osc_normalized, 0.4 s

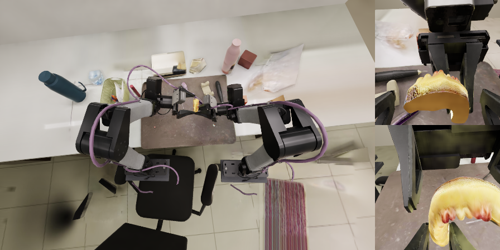R 259 -11 106, 0 97 -23, 100 -1 -4, 17. L 283 12 136, 0 -98 -22, -100 0 1, 78. Camera 27 5 748, 25 4 -97, 1 -100 -4

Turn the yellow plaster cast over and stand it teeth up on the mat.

[-0.026, 0.022, -0.023, -0.190, 0.045, -0.055, 0.75, -0.020, 0.288, 0.068, 0.057, 0.041, 0.102, -0.75]
